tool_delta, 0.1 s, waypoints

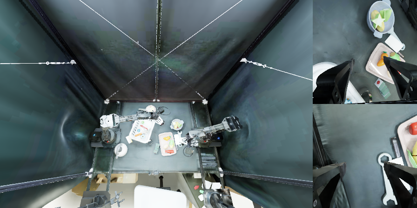R 304 1138 135, 6 96 -28, -97 12 22, 56. L 66 1105 350, 53 85 4, 64 -37 -67, 59. Camera 1269, 2 90 44, 100 -2 0

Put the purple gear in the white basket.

R501499500500500500499 L472452455502496461501
